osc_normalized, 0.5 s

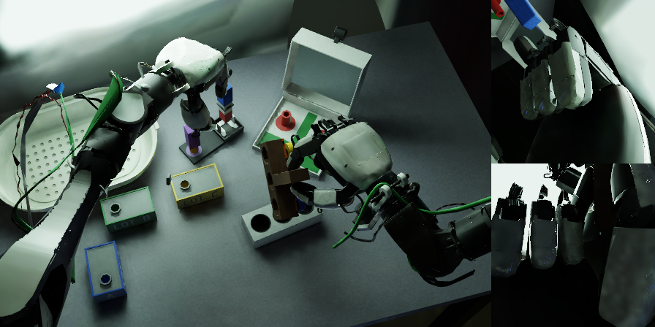R 372 -60 193, 30 89 -33, -89 13 -44, 17, tips 42 94 67, 45 51 72, 24 75 5, 38 73 -10, 51 70 -25. L 557 9 160, -32 -55 -77, 77 -62 13, 44, tips 34 -103 76, 36 -34 79, 22 -73 12, 37 -72 -1, 51 -71 -14. Camera -18 164 1008, 46 -17 -87, -35 -94 0

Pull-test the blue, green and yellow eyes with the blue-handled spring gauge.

[0.000, 0.000, 0.000, 0.000, 0.000, 0.000, 1.00, 0.000, 0.000, 0.000, 0.000, 0.000, 0.000, 0.000, 0.000, 0.000, 0.000, 0.000, 0.000, 0.000, 0.000, 0.000, 0.122, -0.079, 0.028, 0.305, -0.324, -0.305, 0.25, 0.002, 0.014, -0.003, 0.001, -0.010, -0.002, 0.000, 0.000, 0.000, 0.000, 0.000, 0.000, 0.000, 0.000, 0.000]
